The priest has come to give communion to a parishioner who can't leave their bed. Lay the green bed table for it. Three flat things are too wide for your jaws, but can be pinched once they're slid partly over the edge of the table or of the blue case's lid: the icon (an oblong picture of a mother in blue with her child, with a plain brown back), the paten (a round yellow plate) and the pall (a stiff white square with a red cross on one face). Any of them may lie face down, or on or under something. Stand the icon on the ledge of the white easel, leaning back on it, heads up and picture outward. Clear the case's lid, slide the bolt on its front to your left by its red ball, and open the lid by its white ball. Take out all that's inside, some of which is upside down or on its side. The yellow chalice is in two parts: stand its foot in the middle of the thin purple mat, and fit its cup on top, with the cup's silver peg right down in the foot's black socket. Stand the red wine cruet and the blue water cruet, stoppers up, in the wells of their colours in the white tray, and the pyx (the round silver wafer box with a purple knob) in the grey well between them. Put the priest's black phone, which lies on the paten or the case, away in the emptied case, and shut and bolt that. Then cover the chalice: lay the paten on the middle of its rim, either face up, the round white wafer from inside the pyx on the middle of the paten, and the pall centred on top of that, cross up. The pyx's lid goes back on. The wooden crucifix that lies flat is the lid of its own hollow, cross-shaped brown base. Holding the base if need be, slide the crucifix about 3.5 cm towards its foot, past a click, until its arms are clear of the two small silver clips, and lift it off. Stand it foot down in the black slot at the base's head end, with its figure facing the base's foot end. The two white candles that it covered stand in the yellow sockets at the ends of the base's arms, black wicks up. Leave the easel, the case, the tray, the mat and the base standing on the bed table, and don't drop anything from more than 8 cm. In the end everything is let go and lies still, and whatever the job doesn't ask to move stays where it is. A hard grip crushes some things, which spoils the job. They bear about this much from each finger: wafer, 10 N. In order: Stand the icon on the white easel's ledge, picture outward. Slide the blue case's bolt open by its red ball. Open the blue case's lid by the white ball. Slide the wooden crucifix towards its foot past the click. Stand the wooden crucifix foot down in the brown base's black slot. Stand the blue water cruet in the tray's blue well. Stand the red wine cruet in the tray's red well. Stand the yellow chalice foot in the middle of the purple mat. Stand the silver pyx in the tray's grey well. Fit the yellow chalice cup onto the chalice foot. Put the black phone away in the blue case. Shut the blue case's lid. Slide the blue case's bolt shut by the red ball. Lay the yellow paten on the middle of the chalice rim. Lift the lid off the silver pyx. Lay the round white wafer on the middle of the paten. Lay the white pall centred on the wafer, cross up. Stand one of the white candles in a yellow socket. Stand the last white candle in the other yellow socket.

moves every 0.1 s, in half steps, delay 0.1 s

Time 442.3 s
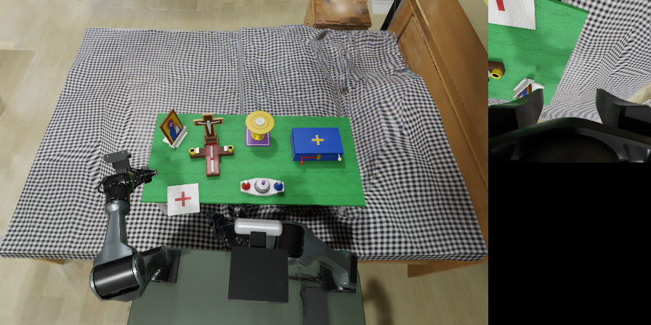C562 R473767334442552563463414536034 L413726356484584551404499470065

R463450510512502519500
R463448510512502519500
R463446508512502519500
R465446510512500519500
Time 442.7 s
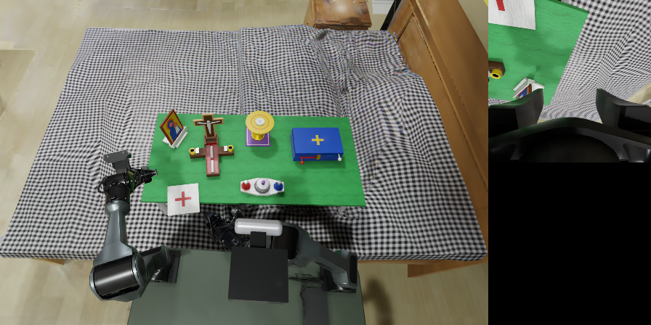C562 R470768334442550564466413536034 L413726356484584551404499470065

R471446509512500517500
R475444511512500515500
R477442508512500515500
R479440510512500515500
